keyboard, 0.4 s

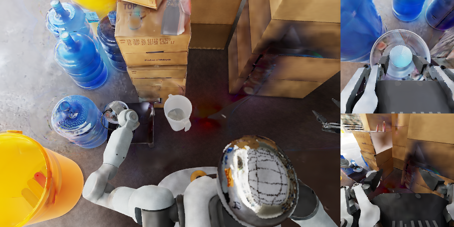R 581 778 329, -47 27 84, 87 -3 49, 92. L -329 1276 491, -41 81 42, 71 -1 70, 57. Camera 1514, 0 94 35, 100 0 0

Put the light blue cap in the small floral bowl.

L> f12 x11
